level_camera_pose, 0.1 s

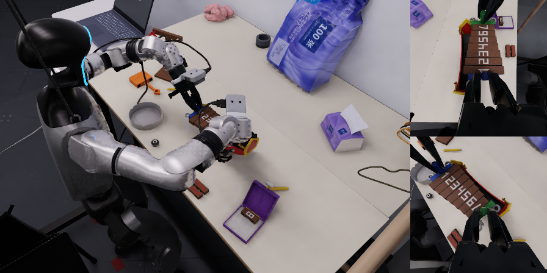R 76 698 641, -2 75 66, 100 1 2, 13. L -22 696 736, 47 74 -47, -69 -2 -72, 14. Camera 851, 0 75 66, 100 0 0
R519674410498575566600501502013 L494674434547574453431498428014

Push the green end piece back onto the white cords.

R525675416498575566600500502000 L500675440548575454432499427000
